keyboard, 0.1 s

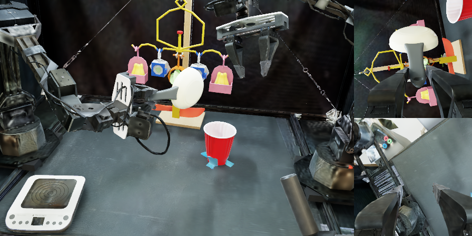R 169 243 663, 3 85 -52, -75 36 55, 43. L -48 349 753, 69 10 72, -11 99 -3, 23. Camera 618, 2 47 88, 100 -4 0

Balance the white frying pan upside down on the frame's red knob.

L> d1 r5 w3 k2 q1 l4 x23
